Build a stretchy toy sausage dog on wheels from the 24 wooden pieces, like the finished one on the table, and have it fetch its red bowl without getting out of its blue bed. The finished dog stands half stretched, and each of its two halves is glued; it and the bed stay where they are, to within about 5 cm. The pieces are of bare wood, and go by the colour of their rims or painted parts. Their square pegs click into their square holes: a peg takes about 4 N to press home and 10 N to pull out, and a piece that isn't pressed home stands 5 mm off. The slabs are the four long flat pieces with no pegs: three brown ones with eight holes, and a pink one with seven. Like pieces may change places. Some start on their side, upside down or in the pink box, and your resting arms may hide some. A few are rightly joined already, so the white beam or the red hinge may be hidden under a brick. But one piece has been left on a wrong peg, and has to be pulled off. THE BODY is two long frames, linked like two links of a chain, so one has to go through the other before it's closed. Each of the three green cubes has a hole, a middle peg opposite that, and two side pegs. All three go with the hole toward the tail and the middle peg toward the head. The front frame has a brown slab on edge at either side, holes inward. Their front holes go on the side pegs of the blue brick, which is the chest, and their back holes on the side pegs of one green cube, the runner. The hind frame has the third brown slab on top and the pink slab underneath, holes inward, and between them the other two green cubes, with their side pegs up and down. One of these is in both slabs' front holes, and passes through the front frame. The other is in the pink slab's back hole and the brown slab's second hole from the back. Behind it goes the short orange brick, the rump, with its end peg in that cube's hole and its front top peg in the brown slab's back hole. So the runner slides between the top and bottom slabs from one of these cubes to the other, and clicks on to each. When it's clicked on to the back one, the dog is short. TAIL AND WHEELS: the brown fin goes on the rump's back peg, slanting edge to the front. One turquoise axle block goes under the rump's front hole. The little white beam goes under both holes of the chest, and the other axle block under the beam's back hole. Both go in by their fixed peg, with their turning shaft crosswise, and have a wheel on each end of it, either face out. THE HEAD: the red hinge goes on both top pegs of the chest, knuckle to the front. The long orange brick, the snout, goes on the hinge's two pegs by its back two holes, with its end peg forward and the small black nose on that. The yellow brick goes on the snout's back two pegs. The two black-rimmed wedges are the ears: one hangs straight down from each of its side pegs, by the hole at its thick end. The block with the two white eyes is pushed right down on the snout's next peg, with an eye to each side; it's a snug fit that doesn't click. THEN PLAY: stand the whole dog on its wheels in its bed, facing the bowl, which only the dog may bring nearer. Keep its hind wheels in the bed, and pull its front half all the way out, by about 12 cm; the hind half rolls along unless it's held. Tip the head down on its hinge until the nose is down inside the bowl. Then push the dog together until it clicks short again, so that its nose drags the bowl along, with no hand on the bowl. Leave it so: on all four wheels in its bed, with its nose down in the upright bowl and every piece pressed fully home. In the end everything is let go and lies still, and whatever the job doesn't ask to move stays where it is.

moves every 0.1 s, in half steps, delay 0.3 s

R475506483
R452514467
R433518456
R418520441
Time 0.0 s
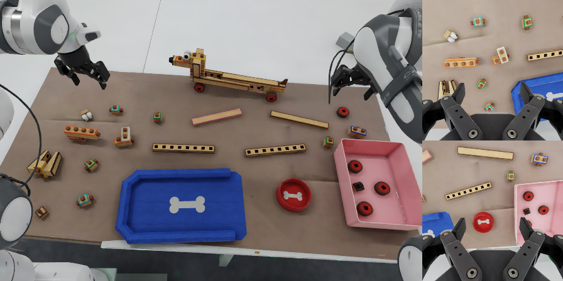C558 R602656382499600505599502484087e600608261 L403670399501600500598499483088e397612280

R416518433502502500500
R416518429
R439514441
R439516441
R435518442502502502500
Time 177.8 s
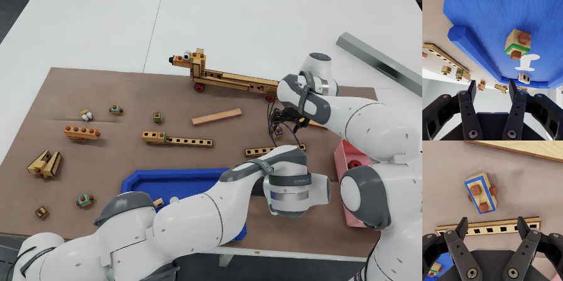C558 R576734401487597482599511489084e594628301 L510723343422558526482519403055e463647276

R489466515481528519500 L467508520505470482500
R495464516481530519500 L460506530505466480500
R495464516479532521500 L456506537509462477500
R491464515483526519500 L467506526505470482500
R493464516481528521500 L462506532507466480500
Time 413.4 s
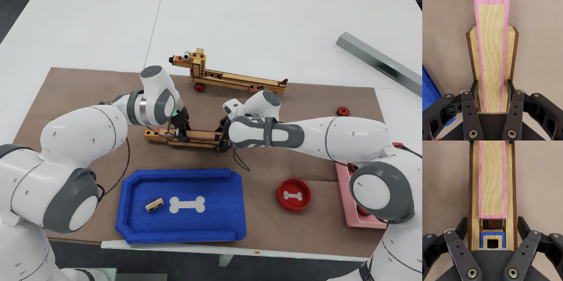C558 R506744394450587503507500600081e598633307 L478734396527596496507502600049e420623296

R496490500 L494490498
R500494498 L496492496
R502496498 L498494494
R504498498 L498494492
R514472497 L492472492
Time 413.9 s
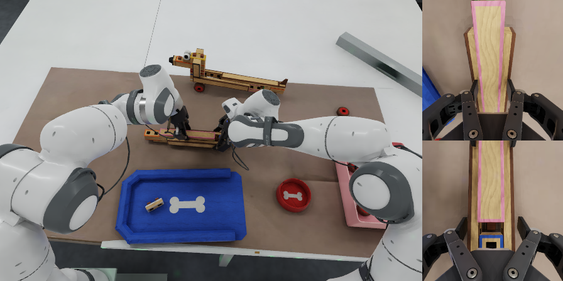C558 R505742395450586504507500600081e598633307 L477733396527596497507502600049e420623296

R524444497 L484450495
R527420490508492494506 L484436497500500492500
R529408482515484487506 L484430499499498484500
R518418467523474483505 L490444499500498472538
R507436452529470476500 L498462496500498462538
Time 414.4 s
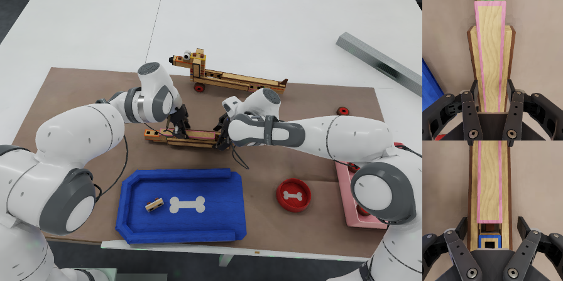C558 R504740395449586504507499600081e598633306 L477731396528596496507502600049e419622295

R500458438531466474500 L510504491500500466538
R498472434532466472500 L519538485498500472525
R494482432536466472500 L517542487499498484512
R492488432536466472500 L514536493500498494500
R488494429536466472500 L508526500
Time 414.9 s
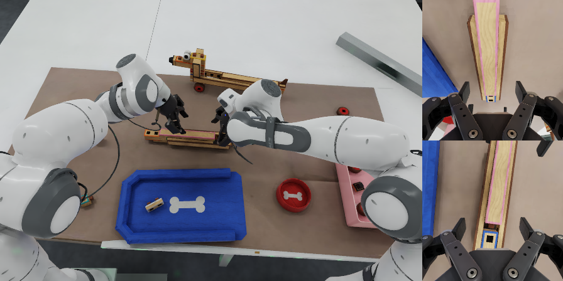C558 R503725392455589510490484598087e596624296 L477720397546589496507501600081e414619293

R486498429538466472500 L504518506
R486500429539466474500 L502516508
R488500431539466474500 L500516508
R490500432539468474500 L502516506
R490498434539470474500 L502514504
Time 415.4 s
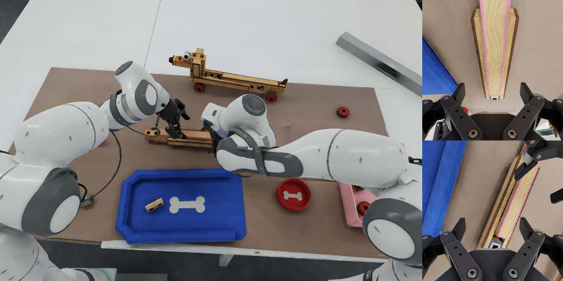C558 R496722380463591520465467588087e591618287 L479723395550586495507501600087e414619293

R490496434537472476500 L500508502
R488494433537472476500
R486492435537472476500
R486490437537472478500 L500496500
R484490437537472480500 L500496500
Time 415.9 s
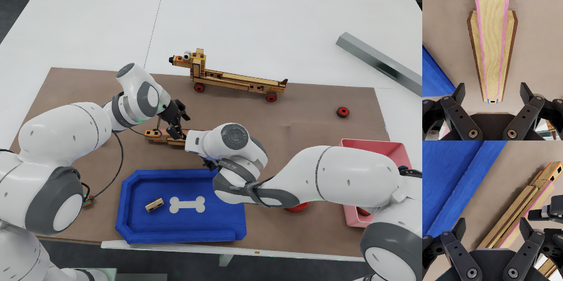C558 R488723368470590532441456567087e586615279 L479725396550587496506501600087e414620294

R484488437537472480500 L502496498
R484488437537472480500 L500496498
R484488439537472480500 L500496498
R485486441537474480500 L500496500
R485486443537474478500 L500496500
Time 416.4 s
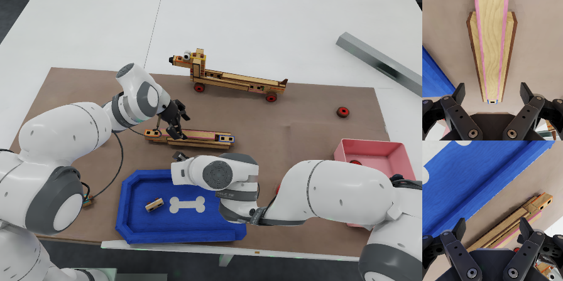C558 R481724357473585545424453544087e582614274 L479725396550587496506501600087e414620294

R485484443539474478500 L500496500
R483484443539472480500 L500496500
R483484443539472480500 L500496500
R481484443539472480500 L500496500
R481484443539472480500
